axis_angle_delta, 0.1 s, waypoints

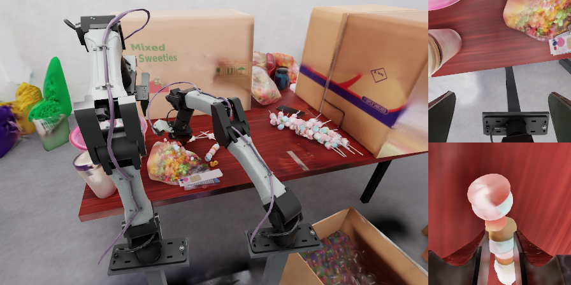R 497 94 35, 16 34 -93, 91 33 27, 20. L 272 232 309, 47 0 -89, -2 -100 -1, 87. Camera -377 59 637, 81 -10 -58, -12 -99 0

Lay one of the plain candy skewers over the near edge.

right position: 0.1 -0.1 0.3; rotation: 0.02 -0.93 -0.36 0.1; gripper: 1.7
left position: 0.0 0.0 0.0
